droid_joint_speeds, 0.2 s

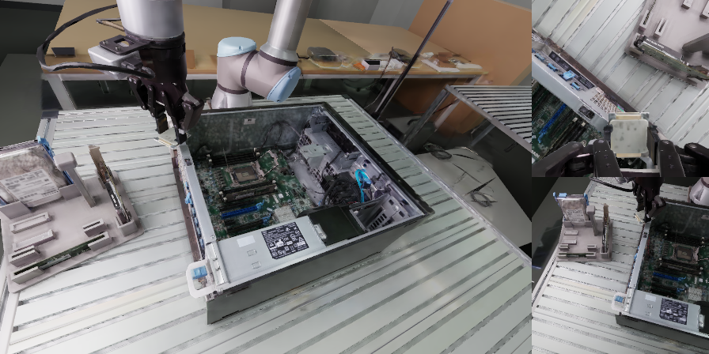R joints 36 -100 118 -108 -90 -183, 346 -241 206, 0 0 -100, -76 -65 0, 40. Camera 727 -264 500, -57 38 -73, 39 91 18

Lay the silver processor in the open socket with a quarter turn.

[0.08, -0.12, 0.10, -0.01, 0.01, 0.34, 1.00]
